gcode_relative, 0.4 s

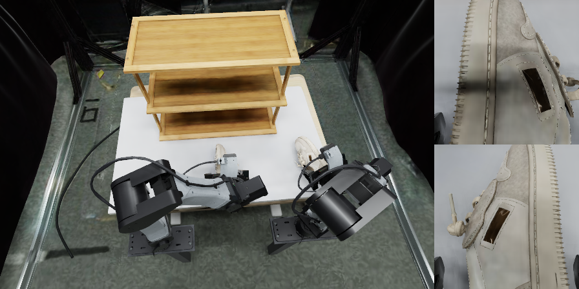R 195 -309 42, 69 32 -65, 42 -91 0, 98. L 195 10 37, 74 6 -67, 3 -100 -5, 97. Camera -137 44 842, 49 -2 -87, -8 -100 -2

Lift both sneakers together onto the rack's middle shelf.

T1 G91 G1 X0.1 Y-0.7 Z0.2 A0.0 B-0.1 C-0.1 S98.2
T2 G91 G1 X-0.2 Y1.2 Z0.0 A0.1 B-0.1 C0.3 S98.2
